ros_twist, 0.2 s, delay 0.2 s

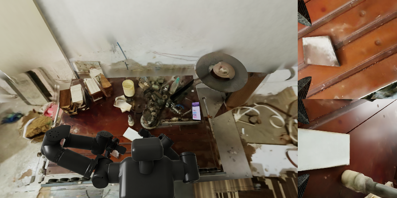R 315 72 21, 38 60 -71, 84 -54 -1, 95. L 211 248 39, 0 0 -100, -88 48 0, 95. Camera -121 -8 1339, 52 -2 -85, -4 -100 0

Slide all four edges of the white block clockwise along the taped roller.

right_twist: {linear: {x: 0.002, y: -0.004, z: -0.005}, angular: {x: 0.00, y: 0.00, z: 0.00}}
right_gripper: {position: 0.095}
left_twist: {linear: {x: 0.000, y: 0.000, z: 0.000}, angular: {x: 0.00, y: 0.00, z: 0.00}}
left_gripper: {position: 0.095}
